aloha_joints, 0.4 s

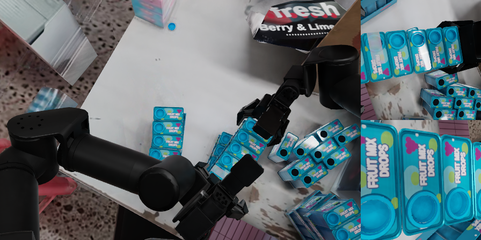R joints 96 -151 -47 -65 -19 -40 52, 354 -148 113, -44 25 -86, 49 87 0, 88. L joints -52 25 -91 -131 116 28 90, 204 -68 222, 32 -25 -91, -62 -78 0, 107. Camera 176 30 1057, 20 2 -98, 12 -99 0
[-0.904, 0.436, -1.596, -2.284, 2.025, 0.491, 1.564, 1.00, 1.673, -2.643, -0.825, -1.128, -0.336, -0.690, 0.910, 0.82]

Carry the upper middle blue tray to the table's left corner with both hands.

[-0.898, 0.440, -1.603, -2.284, 2.011, 0.489, 1.557, 1.00, 1.674, -2.640, -0.825, -1.120, -0.343, -0.698, 0.913, 0.68]
